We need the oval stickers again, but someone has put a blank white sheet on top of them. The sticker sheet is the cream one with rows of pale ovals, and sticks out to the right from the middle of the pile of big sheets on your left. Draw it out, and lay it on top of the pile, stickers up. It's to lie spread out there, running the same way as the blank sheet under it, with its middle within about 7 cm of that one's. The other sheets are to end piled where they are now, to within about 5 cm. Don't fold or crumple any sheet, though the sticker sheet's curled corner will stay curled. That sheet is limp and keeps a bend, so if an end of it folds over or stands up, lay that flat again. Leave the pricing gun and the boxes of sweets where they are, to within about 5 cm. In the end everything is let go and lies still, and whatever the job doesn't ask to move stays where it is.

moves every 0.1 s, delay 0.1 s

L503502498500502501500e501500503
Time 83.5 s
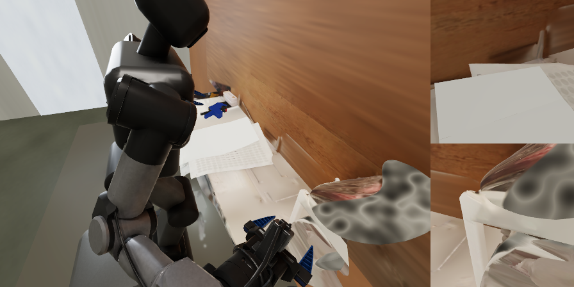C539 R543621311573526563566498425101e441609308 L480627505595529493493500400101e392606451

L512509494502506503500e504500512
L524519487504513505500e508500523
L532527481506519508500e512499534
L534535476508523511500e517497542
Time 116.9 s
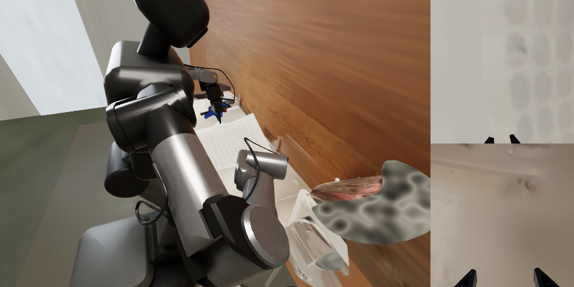C539 R531656369512591541548531418038e502574281 L502670512523595481528475407009e431579503

L499503512
L498503511
L499504511
L499505511
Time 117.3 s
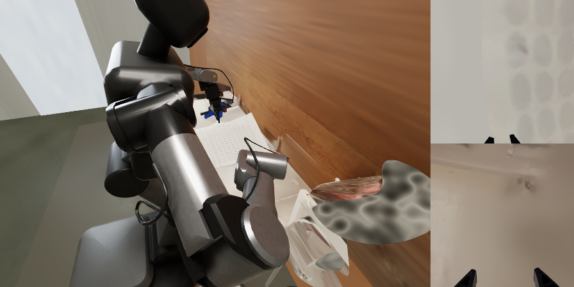C539 R531656369512591541548531418038e502574281 L501672517523595481528475407009e433580503

L499505511
L499505511
L499505511
L499505511
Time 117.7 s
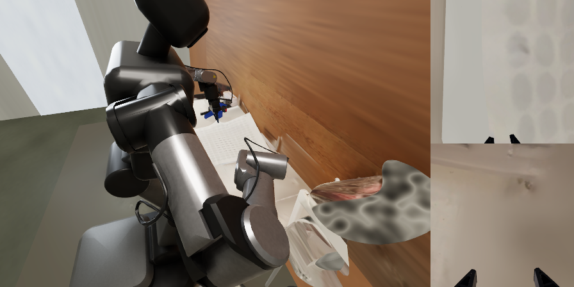C539 R531656369512591541548531418038e502574281 L499675522523595481528475407009e435582502

L499505511
L500504510
L500505508
L501505507
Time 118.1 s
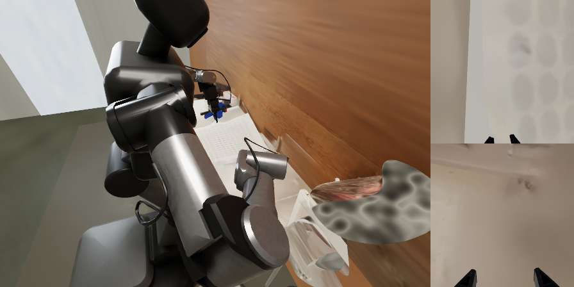C539 R531656369512591541548531418038e502574281 L497677526523595481528475407009e438583501

L500505506
L501504505
L501504504
L501503504
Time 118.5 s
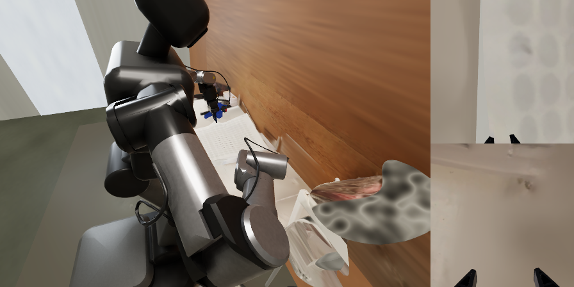C539 R531656369512591541548531418038e502574281 L497680529523595481528475407009e441585500

L501503504
L502503503
L502502502
L502502502
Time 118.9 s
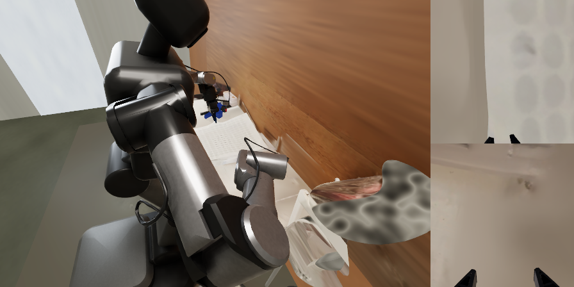C539 R531656369512591541548531418038e502574281 L496681530523595481528475407009e444585500

L501502502
L502502502
L502501502
L502501502
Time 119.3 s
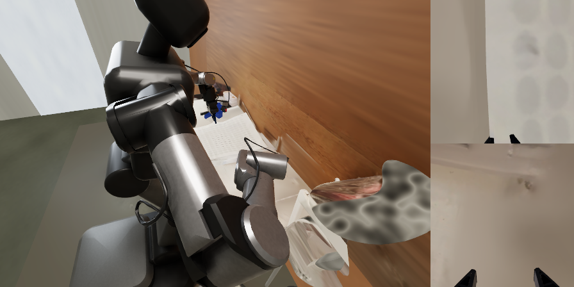C539 R531656369512591541548531418038e502574281 L496682531523595481528475407009e447586499

L501501502
L502502502
L502502502
L503501502
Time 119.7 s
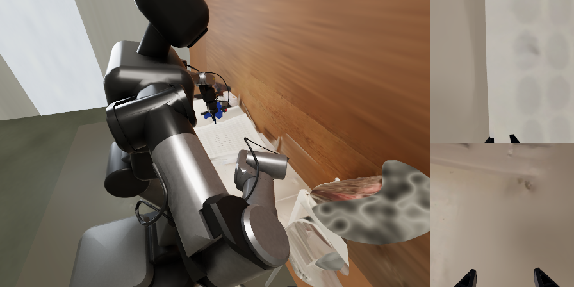C539 R531656369512591541548531418038e502574281 L495684533523595481528475407009e451586498

L502501502
L502501501
L502500501
L503499500
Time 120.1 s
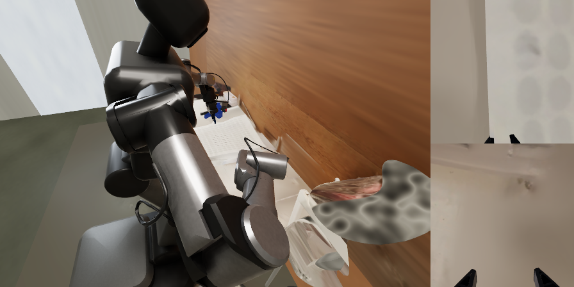C539 R531656369512591541548531418038e502574281 L495684534523595481528475407009e456585497

L503499500
L503499499
L502499499
L502500499
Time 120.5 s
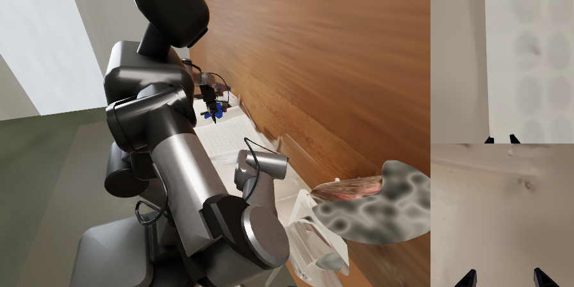C539 R531656369512591541548531418038e502574281 L495684533524595481528475407009e457585496

hold
L501500500500501500527
L500500501500500500527
L500500500500500500520
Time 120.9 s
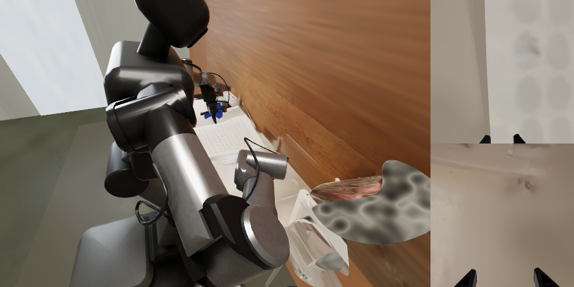C539 R531656369512591541548531418038e502574281 L495684533524595481528475407032e458585496

hold
hold
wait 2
L498476501502499493500
L496452502503497486500
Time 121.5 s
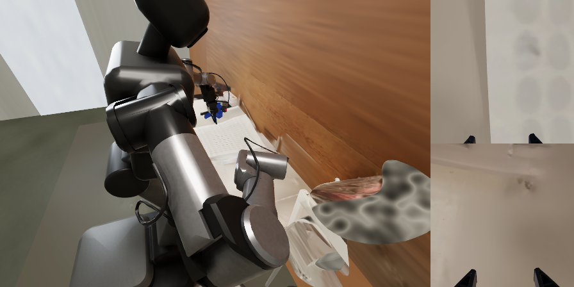C539 R531656369512591541548531418038e502574281 L497683534526595482528474408035e450584498

L484434500505498482500e375470521
L478424492506498480500e382457511
L475420486506499480500e394450499
L473424485505499481500e411452488
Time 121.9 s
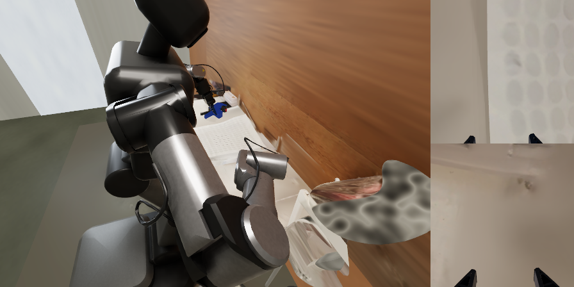C539 R531656369512591541548531418038e502574281 L494660535550586489526474407035e420577502

L480455490503499490500e450471489
L487490498
L497500500
hold
